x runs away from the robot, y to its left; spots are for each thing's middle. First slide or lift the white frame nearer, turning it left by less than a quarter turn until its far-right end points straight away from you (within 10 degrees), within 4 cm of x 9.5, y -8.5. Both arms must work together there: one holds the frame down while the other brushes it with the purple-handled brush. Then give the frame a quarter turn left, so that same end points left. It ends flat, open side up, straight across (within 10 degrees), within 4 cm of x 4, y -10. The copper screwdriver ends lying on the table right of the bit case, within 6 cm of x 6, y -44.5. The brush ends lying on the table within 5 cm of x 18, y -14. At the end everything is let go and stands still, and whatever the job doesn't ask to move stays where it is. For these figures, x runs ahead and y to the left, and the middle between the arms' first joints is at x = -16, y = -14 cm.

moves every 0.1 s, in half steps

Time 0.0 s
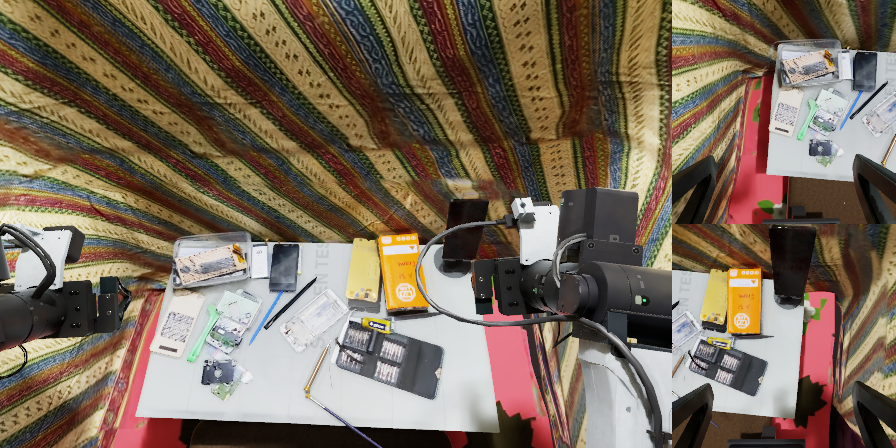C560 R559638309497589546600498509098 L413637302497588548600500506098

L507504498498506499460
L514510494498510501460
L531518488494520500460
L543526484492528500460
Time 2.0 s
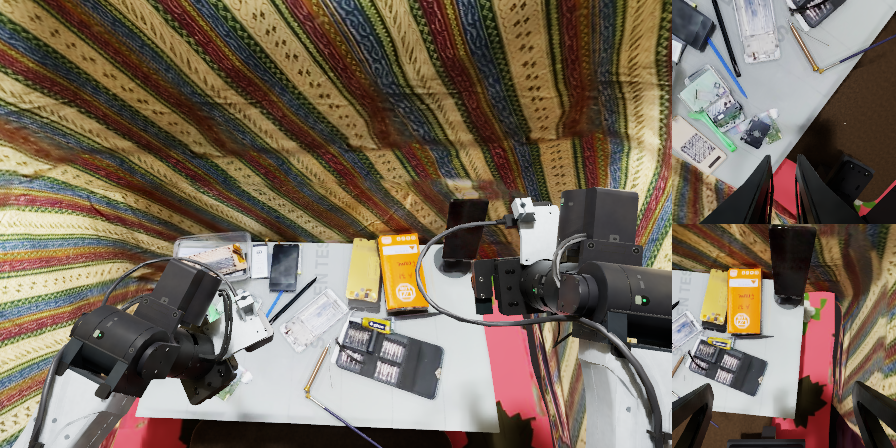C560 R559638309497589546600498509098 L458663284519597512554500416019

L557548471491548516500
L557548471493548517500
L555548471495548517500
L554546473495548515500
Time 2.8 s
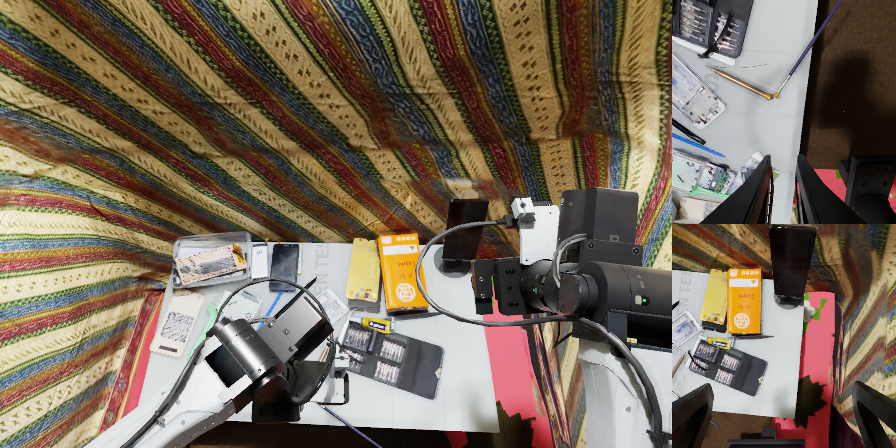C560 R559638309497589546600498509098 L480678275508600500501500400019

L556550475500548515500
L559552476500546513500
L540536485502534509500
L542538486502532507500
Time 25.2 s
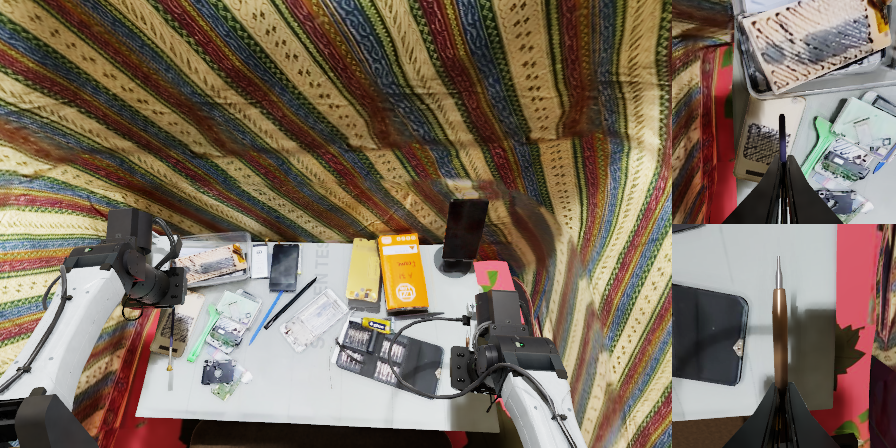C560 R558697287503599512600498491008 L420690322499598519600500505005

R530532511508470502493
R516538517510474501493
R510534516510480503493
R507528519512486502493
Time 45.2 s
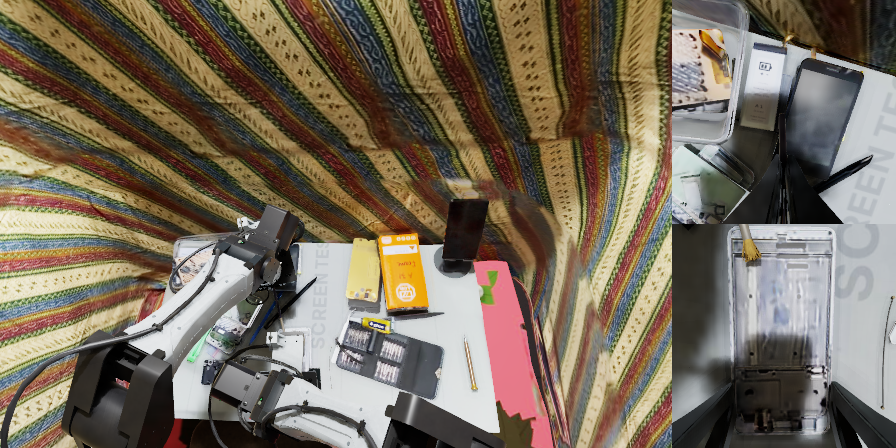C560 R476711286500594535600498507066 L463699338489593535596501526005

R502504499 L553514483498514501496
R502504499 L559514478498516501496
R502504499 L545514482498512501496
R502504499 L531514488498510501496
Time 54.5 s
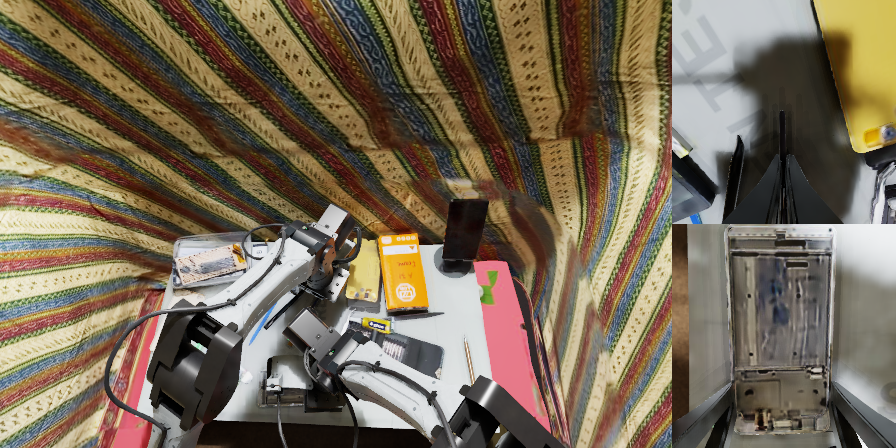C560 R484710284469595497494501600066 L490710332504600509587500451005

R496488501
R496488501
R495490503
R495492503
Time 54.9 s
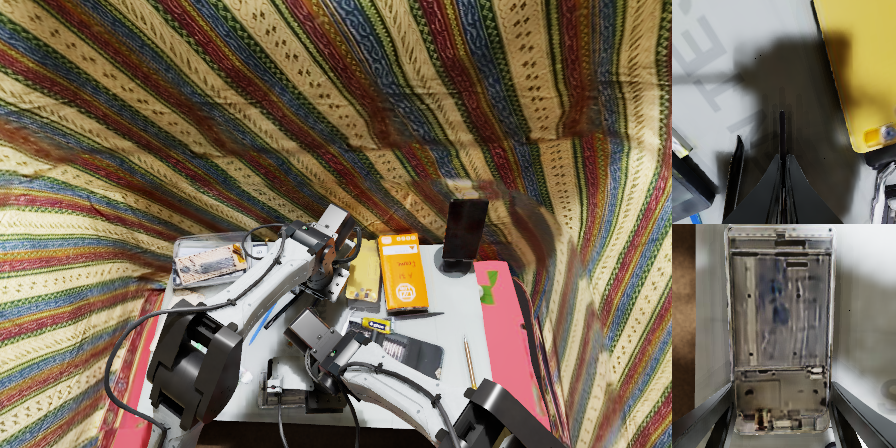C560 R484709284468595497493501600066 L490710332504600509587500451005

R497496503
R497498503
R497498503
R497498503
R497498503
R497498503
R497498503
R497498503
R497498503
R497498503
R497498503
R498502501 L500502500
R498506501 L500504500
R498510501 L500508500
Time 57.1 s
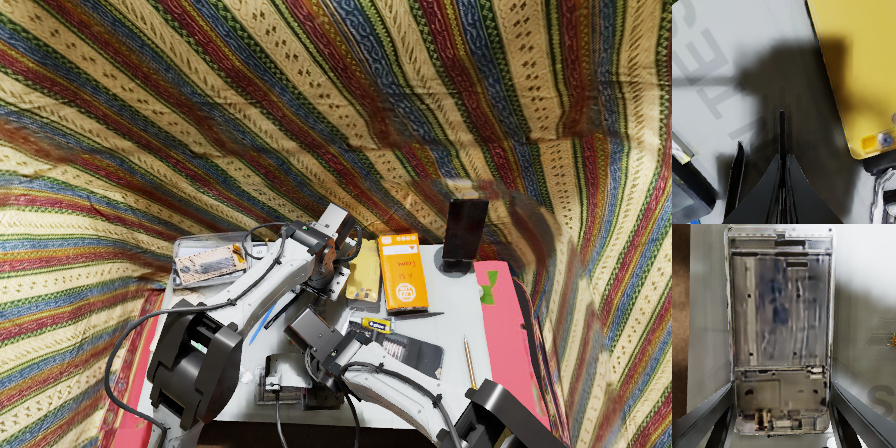C560 R483709285465594499493498600066 L491710333505599510587500451005

R509520490495500494490 L496514493
R506514495 L498510493
R503508497 L499504496
R501504498 L499502498
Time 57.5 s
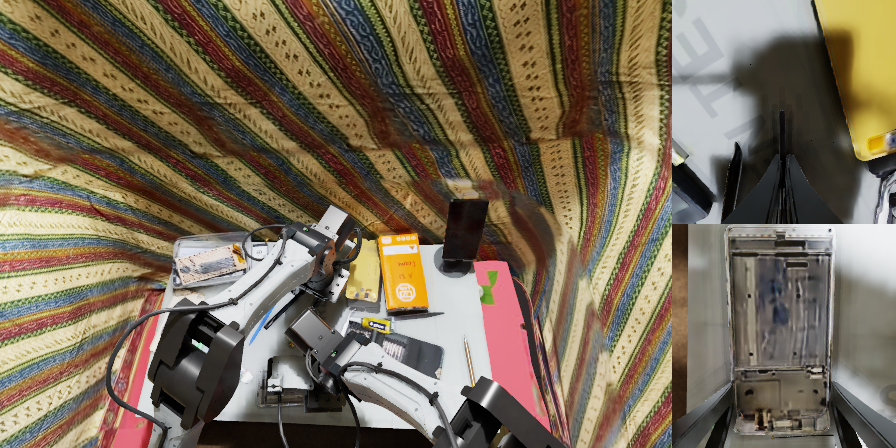C560 R484711285467594498493500600066 L491712333505599510587500451005

R501504498
R502504499 L497502497
R502504499 L499502498
R502504499 L499502498
R502504499
R502504499 L497502497
R502504499
R501504498
R502504499 L499502498
R502502501498500499517 L500500500499500502514
R501498502498500499517 L501500502499500502514
R501496502498500499513 L501500502499500502511
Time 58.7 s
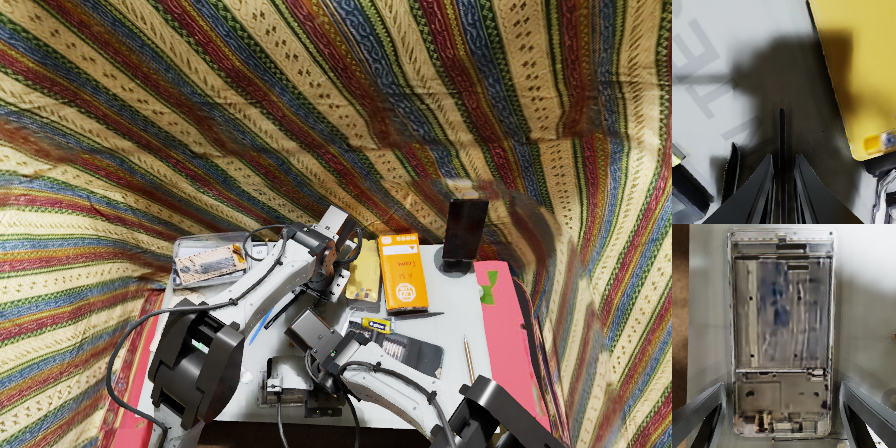C560 R483711285466594497493500600081 L491712333506599509587500451018

R503496503 L499498504
R503488503 L498490506
R503478503 L498482506
R503460503 L498462506
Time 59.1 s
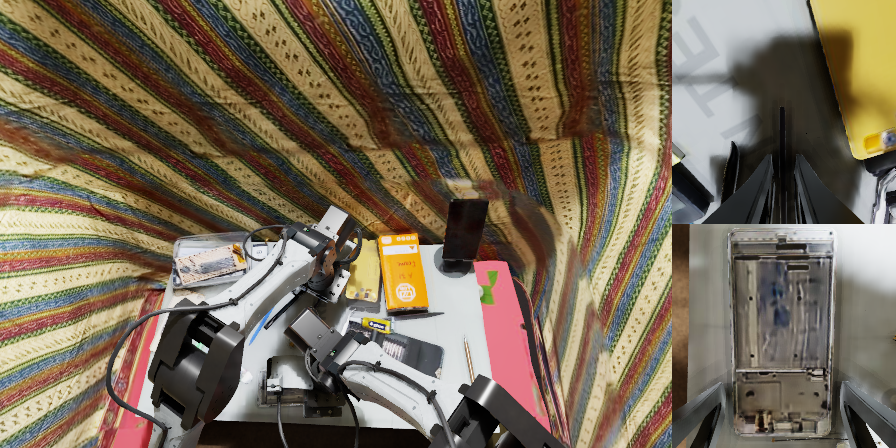C560 R484711284467594497493501600081 L491711332505600508587500451018

R503442505 L498444506
R502416509 L497418510
R503394511507502504500 L495402509
R509376511508500507500 L486388504
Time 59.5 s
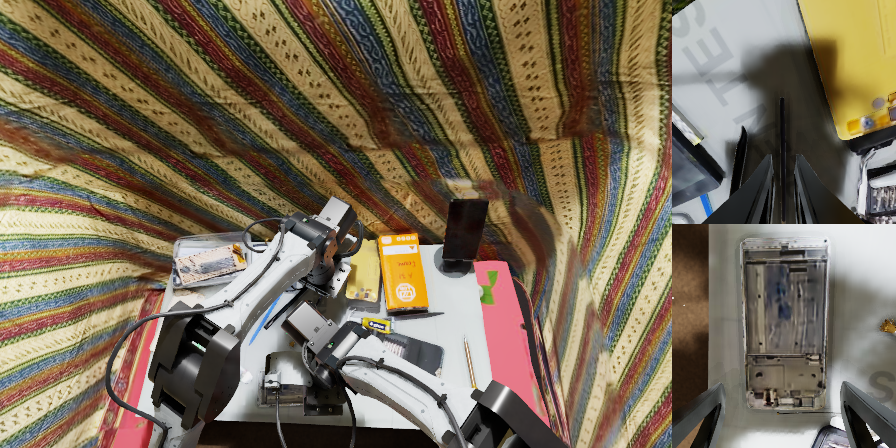C560 R484703285469595495494503600081 L491704333504600508587500451018

R517372507507500506500 L480380502
R524388503505500504500 L473386500
R528406498 L469390499
R525426493 L473406498
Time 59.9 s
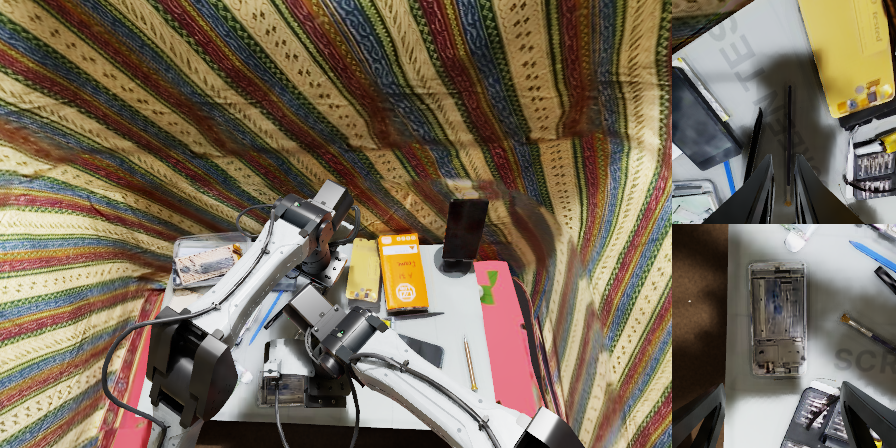C560 R486691286468595497495502600081 L489694333503600506588500452018

R518438495 L478416497507500498500
R509448497505498506500 L485428500509502497500
R504454501507498506500 L491434502510502495500
R501458502508498509500 L494436507512502495500
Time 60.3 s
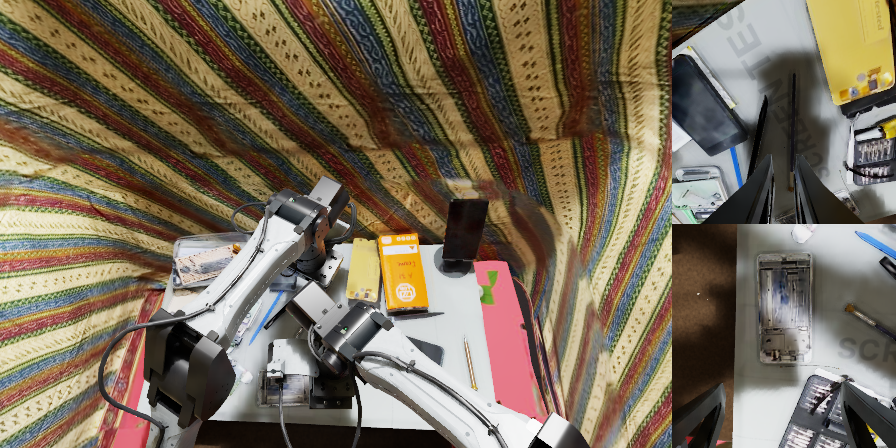C560 R488689285471595495494504600081 L487692332502600504587500452018

R498458506508498509500 L496440507512500495500
R496458507509498511500 L497440510512500495500
R496458507509498511500 L498440512512500493500
R494464505508500509500 L499446510512500493500
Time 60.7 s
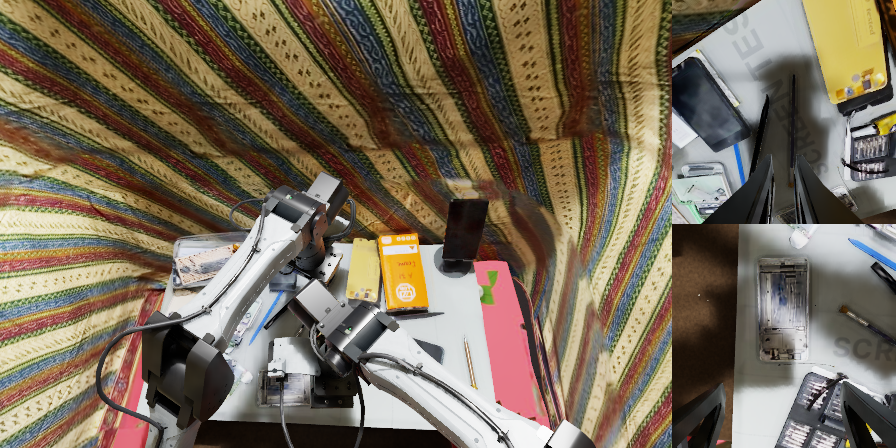C560 R489685285468595497494501600081 L487688332504600507587500452018

R495478503505500506500 L496462505509500497500
R498494501 L498486501
R501504498 L500506500
R501504498 L500516500
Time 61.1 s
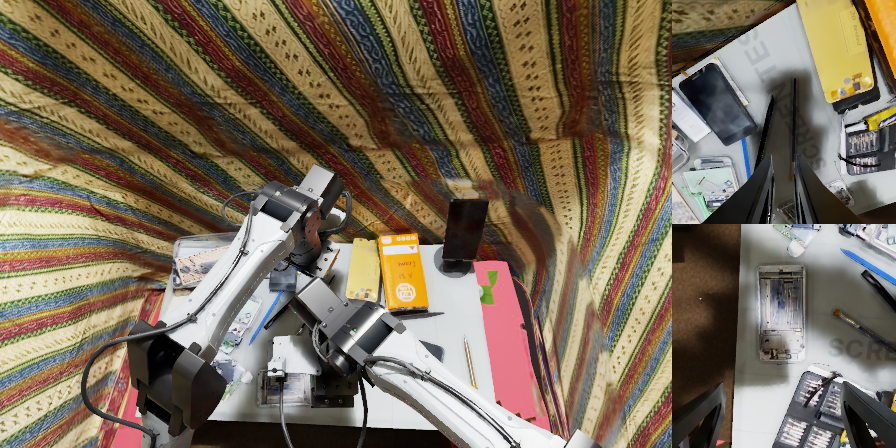C560 R488683285467594498494500600081 L487682333506599511588500452018

L502514501
L502514501
L502514501
L502514501
L502514501
L502514501
L502512501
L502510501
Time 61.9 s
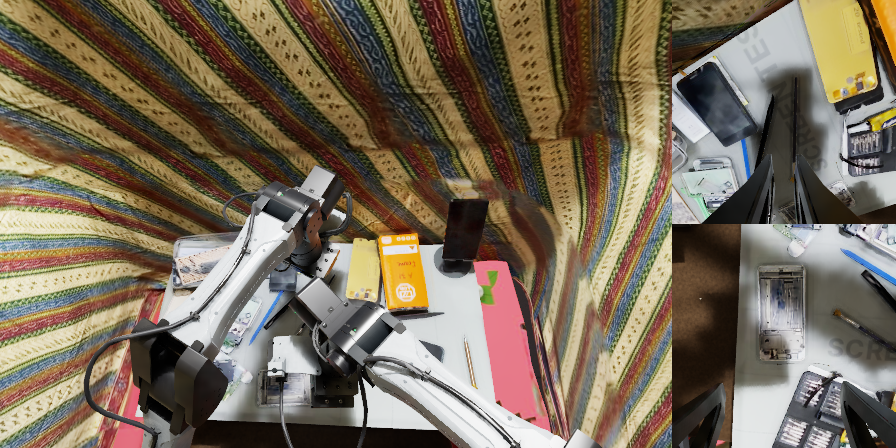C560 R488683285467594498494500600081 L486684333505599510588501452018

L500504500
hold
hold
hold
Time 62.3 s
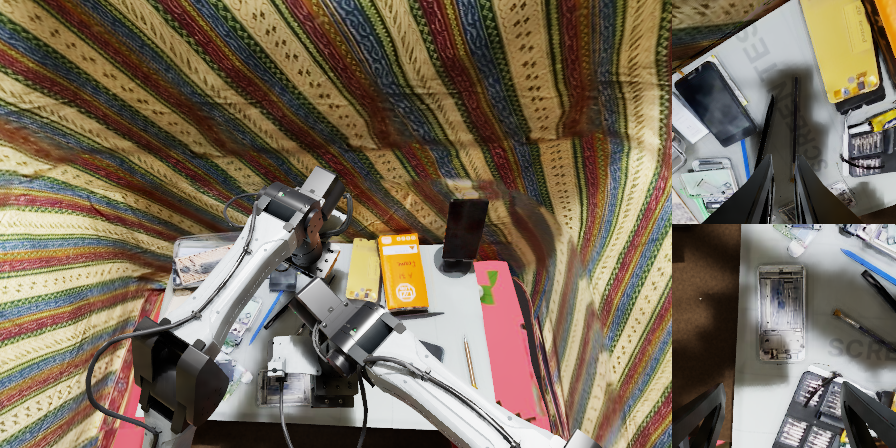C560 R488683285467594498494500600081 L486684333504599510588501452018

hold
hold
hold
hold
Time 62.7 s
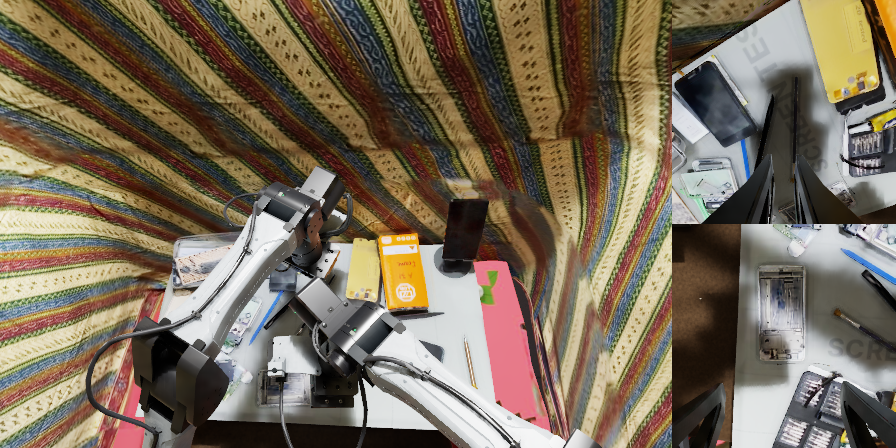C560 R488683285467594497494500600081 L486684333504599510587501452018

hold
hold
hold
hold
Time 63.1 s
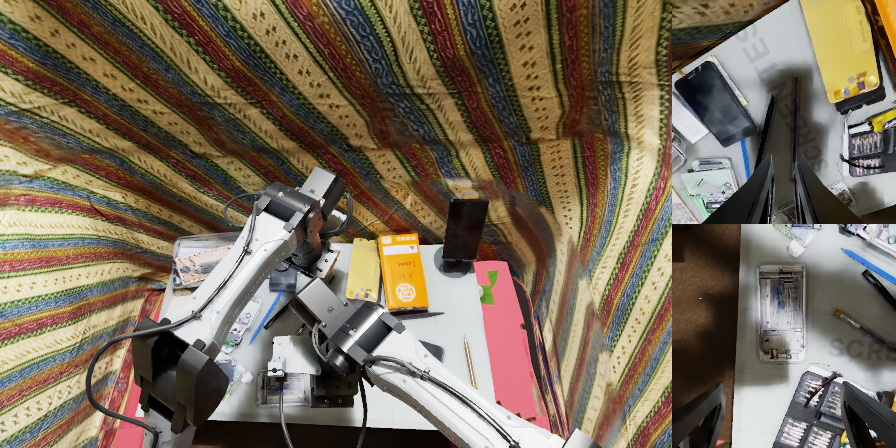C560 R488683285467594497494500600081 L486685333504599509587501452018

done
